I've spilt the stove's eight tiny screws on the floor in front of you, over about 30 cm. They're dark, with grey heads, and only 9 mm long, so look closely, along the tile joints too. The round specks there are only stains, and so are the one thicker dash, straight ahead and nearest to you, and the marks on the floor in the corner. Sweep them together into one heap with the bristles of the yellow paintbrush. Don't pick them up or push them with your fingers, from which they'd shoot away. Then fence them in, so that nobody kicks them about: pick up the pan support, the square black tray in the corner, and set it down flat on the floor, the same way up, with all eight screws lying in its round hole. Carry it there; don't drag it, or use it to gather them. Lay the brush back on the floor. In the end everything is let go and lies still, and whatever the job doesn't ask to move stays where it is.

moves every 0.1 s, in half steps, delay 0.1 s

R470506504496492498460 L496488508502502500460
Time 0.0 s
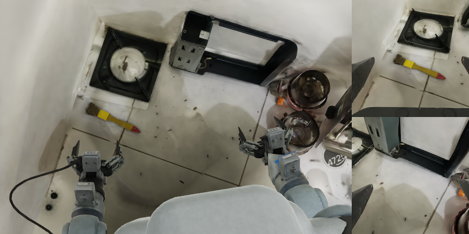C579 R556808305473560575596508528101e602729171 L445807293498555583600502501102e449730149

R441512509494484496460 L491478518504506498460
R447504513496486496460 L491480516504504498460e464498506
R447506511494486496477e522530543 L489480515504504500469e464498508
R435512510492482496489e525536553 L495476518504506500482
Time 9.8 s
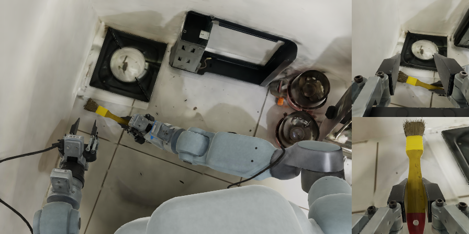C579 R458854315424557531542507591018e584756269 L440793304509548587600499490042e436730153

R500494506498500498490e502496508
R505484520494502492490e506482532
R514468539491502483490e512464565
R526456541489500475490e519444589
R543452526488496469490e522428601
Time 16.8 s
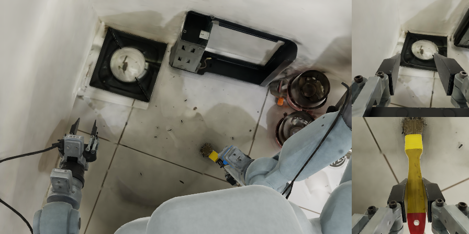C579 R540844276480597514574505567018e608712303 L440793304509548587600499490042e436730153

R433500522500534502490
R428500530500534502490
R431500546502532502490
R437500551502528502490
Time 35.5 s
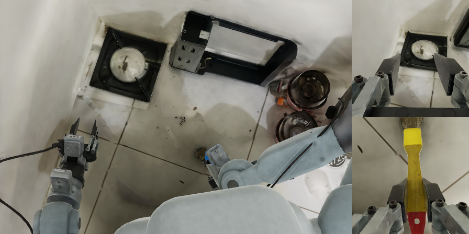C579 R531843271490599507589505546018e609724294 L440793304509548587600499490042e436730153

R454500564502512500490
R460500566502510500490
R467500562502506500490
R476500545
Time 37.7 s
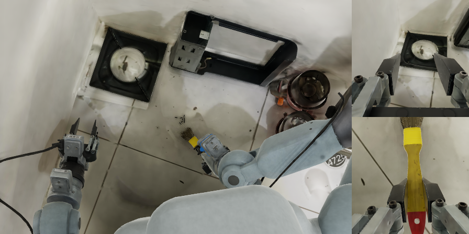C579 R529844281476595520577506564018e611722294 L441794305509549587599499490042e436732154

R532514466506480506490 L523532527494504502500
R526512473504484506490 L524530529494504500500
R519510481507480510490 L528542536492504502500
R531516474508478508490 L536548546492504502500
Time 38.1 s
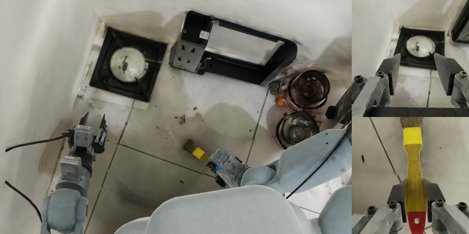C579 R534847276467592520565507576018e617719292 L446802311511553584599500487042e435740162

R533516478508478508490 L538550546492504502500
R531516480505478510490 L538550546492504502500
R531518484508478508490 L536550544492504502500
R531518488508478508490 L536550544492504502500
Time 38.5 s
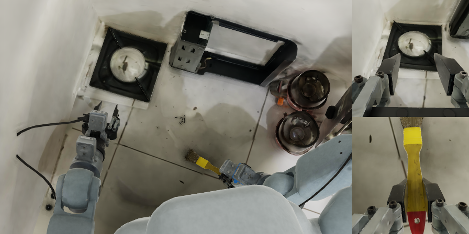C579 R539849272457588519551507586018e621717290 L453811320513558580599500484042e436749174

R527518483505478510490 L536550544490504501500
R531518486505478510490 L536550546490504501500
R527518489505478512490 L536550546492504502500
R527518489505478512490 L536552544492504502500e498526568
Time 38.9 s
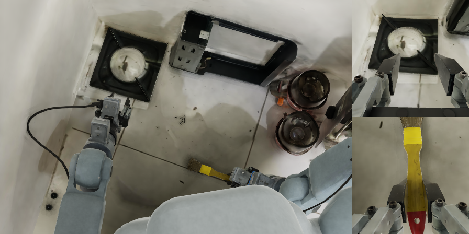C579 R543852268446583514536508593018e622716289 L460821329515563576598500481042e438756186

R527518491505476510490 L536552544490504501500e494522572
R525520487503476510490 L536550544490506503500
R523520489503478512490 L536550544490504503500
R519520491503478512490 L538552544490504501500
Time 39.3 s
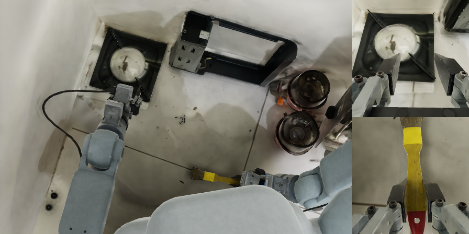C579 R546855267436577507519507598018e622716289 L467830338516569571597501478042e438760200

R517520487501476512490 L536552544492504502500e504514574
R513518489501476512490 L534554544492504502500e500508576
R515518491501476512490e496518492 L536554542490506503500
R510522495502486506490e499518486 L534554542490504503500
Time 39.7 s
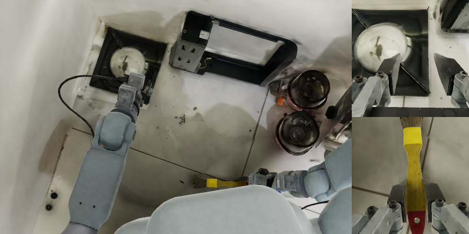C579 R548858265430571497504507600018e621718289 L474839345517572567597500475042e440763212

R508524504 L532550538492504502500
R502518502 L524546529492504502500e501496562
R496514502 L517538523494502502500e491494556
R496508502 L507520514
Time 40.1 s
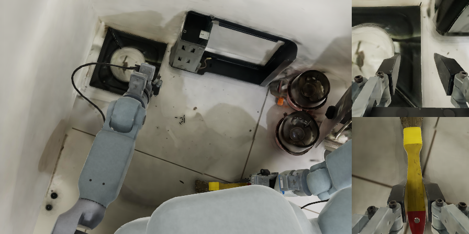C579 R549863265429570495500507600018e621721286 L480848353518576562596499473042e443763225

R496504502e509504486 L504522504
R496502500e511504485 L504524502
R502504502 L504526504e487494523
R502504500 L504520504e481492525
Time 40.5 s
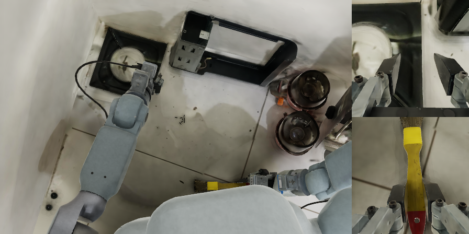C579 R549863265429570495500507600018e621722285 L481853354518576562596499473042e443763230

L498518504
R500502500 L502516502498502502500
L502516500
R500504500e511504487 L504514504
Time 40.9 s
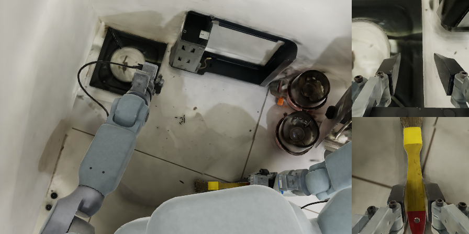C579 R549864265429570496500507600018e621723285 L481856354518577561596500472042e441762233

Re511504485 L504510502e487494515
L502506500e485494513
hold
hold
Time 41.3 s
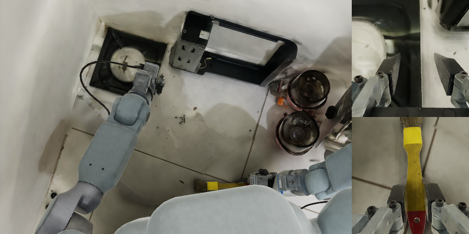C579 R549864265429570495500507600018e623723283 L481857355518577561596500472042e440761235

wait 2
R500500500500500500527 L498506500
R500500500500500500527 L498512500
R500500500500500500523 L500512500
R500494500500500500508 L502512500
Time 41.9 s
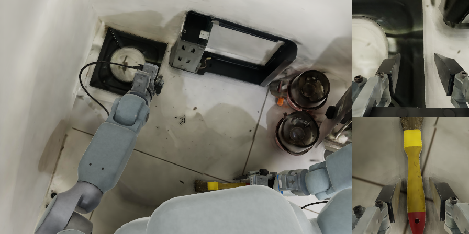C579 R549864265429570495500507600042e623723283 L480859355517577561596500472042e439761236

R500488500 L502512502e489494515
R498484500 L500514500e487492517
R496484500e517488489 L498510500
R498484498e519488487 L500508498
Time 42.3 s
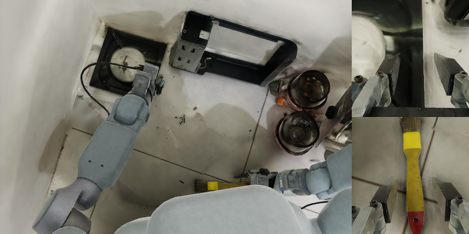C579 R549862265429570495499507600044e624721283 L481861355518577561596500472042e439760238

R496486500 L500506500
R494484498 L502504500
R496484500 L504504500
R496484502 L504504500e489494511
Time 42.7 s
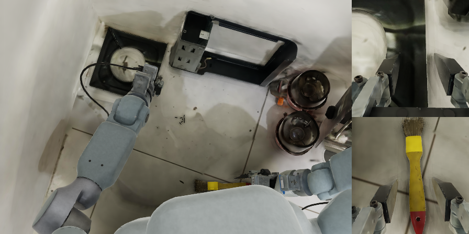C579 R549859265429570495500507600044e627719281 L480862355517577561596500472042e438760238

R496484500 L502504500e487492513
R498484500 L498504502
R498486498 L500506500
R498486498 L502506498
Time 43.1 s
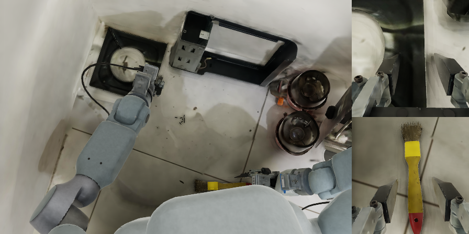C579 R549857265429570496500507600044e628717281 L481863355518577561596500472042e437759240

R498484498 L502506498
R500500500 L500500500
R500500500
hold
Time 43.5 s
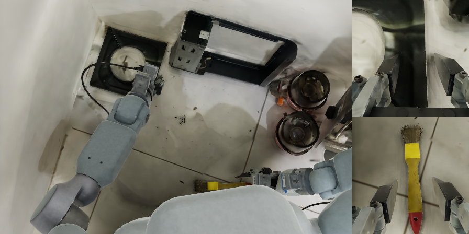C579 R550856265429570496500506600044e629716281 L481863356518577561596500472042e437759240

R496496498
hold
hold
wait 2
R500488500 L502498498500500500460
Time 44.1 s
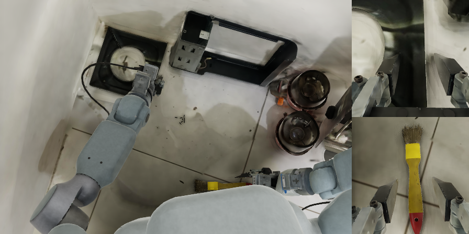C579 R549855265429570495500507600044e629715281 L481863355518577561596500472042e437759240

R498478500 L502496496500500500460
R498472500 L502498496500500500469
R496470498 L500500498500500500486
R496468498 L500500500502500500486
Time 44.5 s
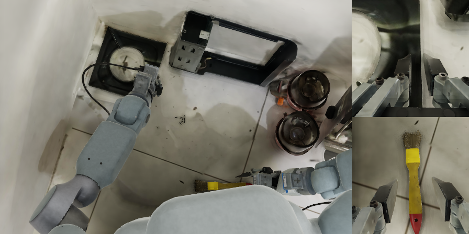C579 R549850265429570496500507600044e632712281 L481862355518577561596500472015e437759240

R494468496 L498500500502500500486
R496478498 L498488500e482494505
R498488498 L500478500e478492505
R500494500 L502472506
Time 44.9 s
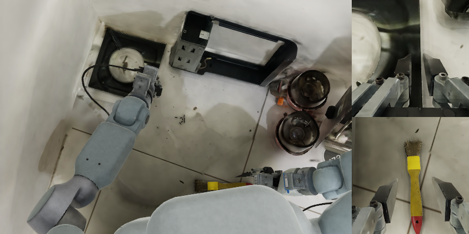C579 R549846265429570496500507600044e634708280 L480862354518578560596500472015e435759239

L506472508
R500498498 L504476508
R500498498 L500480506
R500496500 L500480504
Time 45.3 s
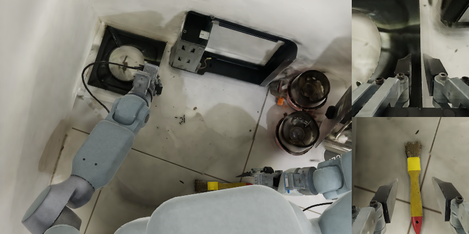C579 R549845265429570495500507600044e634708280 L481857354518577561596500472015e433758239

L502480504
L502486504e485492509
L500492506e487492509
L498494508
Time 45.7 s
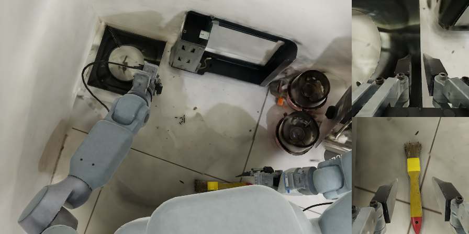C579 R548845265429570495500507600044e634707280 L481856354518578561596500472015e431757239

L500494508
L502494506
L502494506
L500496504
L500498504
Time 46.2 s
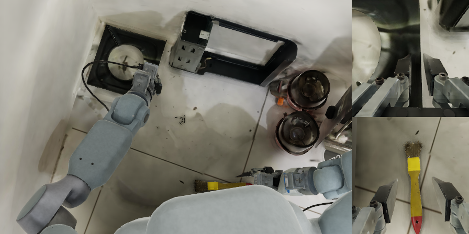C579 R549845265429570495500507600044e634707280 L481855354518577561596500472015e431757240

hold
hold
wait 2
L493500478
L486500455
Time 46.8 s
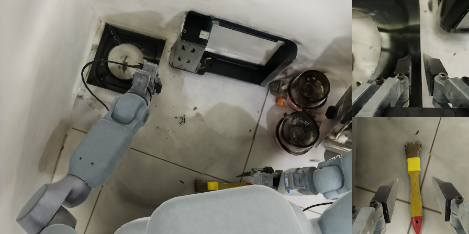C579 R549845265429570495500507600044e634707280 L481854354518577562596500472015e429757238

L486502431
L490502425
L496498436
L513498437498506498490
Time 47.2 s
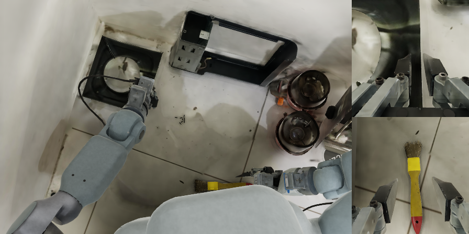C579 R549845265429570495500507600044e634707280 L478855341518577561596500472015e424756229

L528496435500510498490
L538498434500512498490
L548502437498514500490
L555500447500516500490
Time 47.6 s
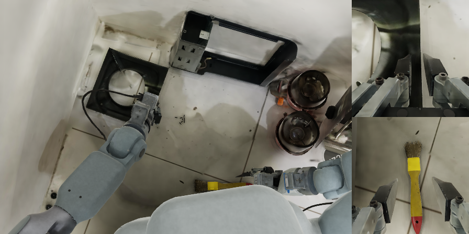C579 R549845265429570495500507600044e634707280 L483855329523577560593500464015e421755222

L557498451500516500490
L557502447498516500490
L559502447498516500490
L557500451500514498490
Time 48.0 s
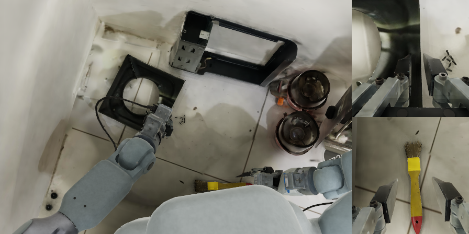C579 R549845265429570495500507600044e634707280 L494855321529577557589501454015e421755220

L559500449498516498490
L561502447498516498490
L557500453500516500490
L557500451500516500490
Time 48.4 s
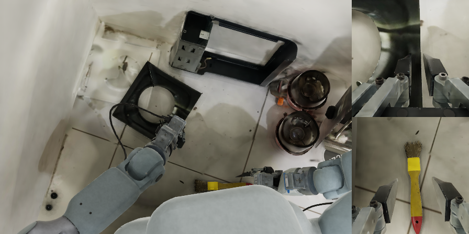C579 R549845265429570495500507600044e634707280 L505855312535577554584501445015e422756219

L557500449498516500490
L553500453498514498490
L536500470498508498490
L525510477500506500490
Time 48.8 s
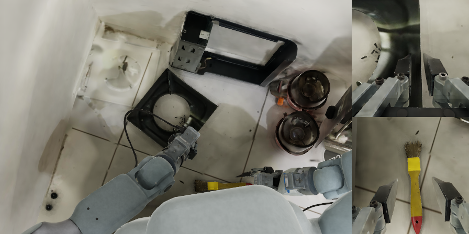C579 R549845265429570495500507600044e634707280 L514855304540577550578500438015e423756220

L521516481500506500490e505502512
L519520479498506500490e503502514
L513518487
L508510492
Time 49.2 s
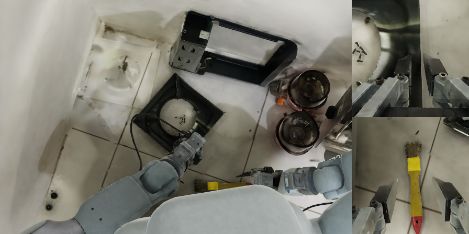C579 R549845265429570495500507600044e634707280 L518858302541577549576500435015e424757221

L504510494
L500514498
L502516498
L502518496
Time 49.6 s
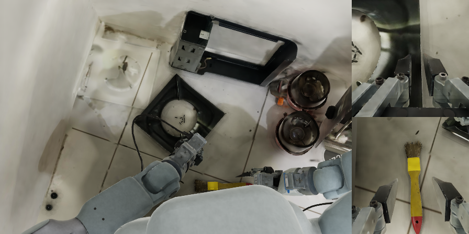C579 R549845265429570495500507600044e634707280 L518860301541577549576500435015e425757221

L500516498
L500512498
L500506498
hold
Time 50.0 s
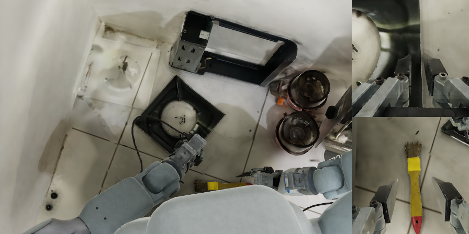C579 R549845265429570495500507600044e634707280 L518862301541577549576500435015e426758221

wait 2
L500502498500502500526
L500502498500502500526
L500502498500500500522
L500502498500500500506
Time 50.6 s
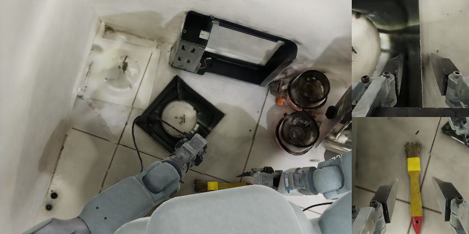C579 R549845265429570495500507600044e634707280 L519862301542577549576500435039e426758222

hold
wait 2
L500486498502500498500
L500472498504500496500
L500456500506500494500
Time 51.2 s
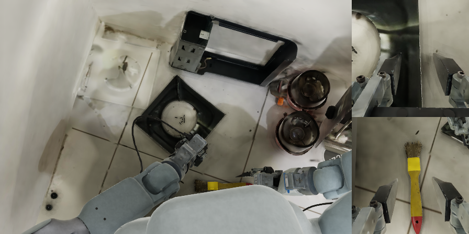C579 R549845265429570495500507600044e634707280 L519860301542576549576500435040e425757221

L502448502506500492500
L502450504506500492500
L502454504506500494500
L502472502
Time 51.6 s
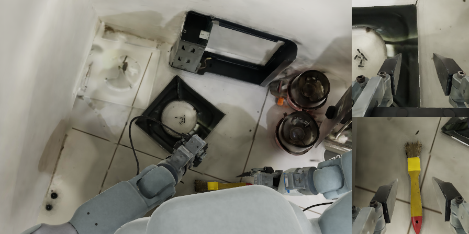C579 R549845265429570495500507600044e634707280 L519851301546572552576500435040e421755219

L502488502
hold
hold
hold
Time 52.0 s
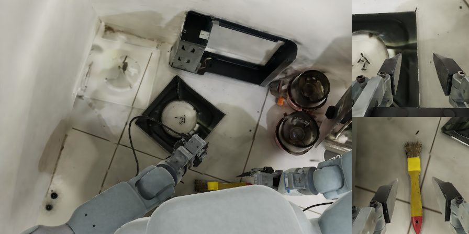C579 R549845265429570495500507600044e634707280 L519850301546571553576500434040e420755218

hold
hold
hold
hold
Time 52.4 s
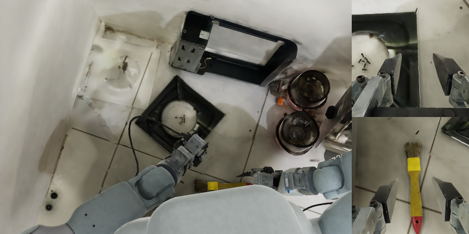C579 R549845265429570495500507600044e634707280 L519850301546571553576500435040e420755218

hold
hold
hold
hold
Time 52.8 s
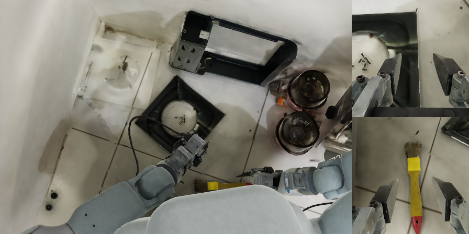C579 R549845265429570495500507600044e634707280 L519850301546571553576500435040e420755218

hold
hold
hold
hold
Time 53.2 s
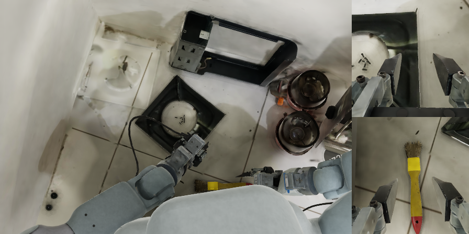C579 R549845265429570495500507600044e634707280 L519850301546571553576500435040e420755218

done
